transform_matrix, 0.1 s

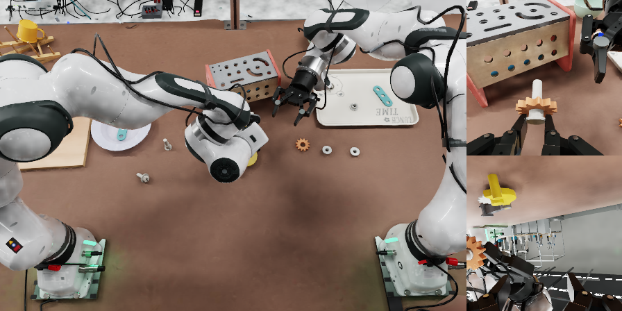R 374 -152 164, -86 48 -16, -49 -87 8, 72. L 365 -35 122, 72 -19 -67, -24 -97 2, 24. Camera -188 -2 1049, 44 2 -90, -1 -100 -2
right matrix: 0.097 -0.492 -0.865 0.374 -0.146 -0.867 0.477 -0.152 -0.985 0.080 -0.156 0.164; gripper: 0.072
left matrix: 0.649 -0.245 0.721 0.365 -0.150 -0.969 -0.194 -0.035 0.746 0.017 -0.666 0.122; gripper: 0.024

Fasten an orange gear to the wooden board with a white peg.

right matrix: 0.103 -0.478 -0.872 0.376 -0.155 -0.874 0.461 -0.155 -0.983 0.088 -0.164 0.163
left matrix: 0.700 -0.116 0.705 0.389 -0.046 -0.992 -0.118 -0.007 0.713 0.051 -0.699 0.102; gripper: 0.000
